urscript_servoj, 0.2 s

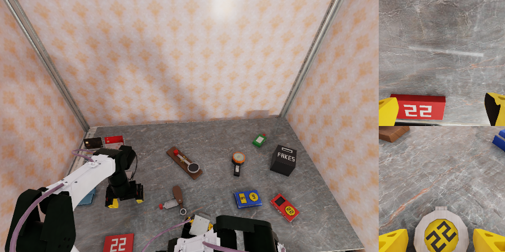R joints 81 124 67 -58 56 119, 178 -44 19, 78 -35 -52, -41 -91 0, 58. L joints -10 98 69 -70 3 -21, 251 234 83, -18 -2 -98, 15 -99 -1, 76. Camera -49 8 800, 69 -3 -72, -6 -100 -1
servoj([1.4134, 2.1581, 1.1726, -1.0110, 0.9819, 2.0781]) # right
rq_move(97) # right
servoj([-0.1758, 1.7152, 1.2023, -1.2262, 0.0601, -0.3717]) # left
rq_move(46) # left

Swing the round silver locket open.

rq_move(145) # right
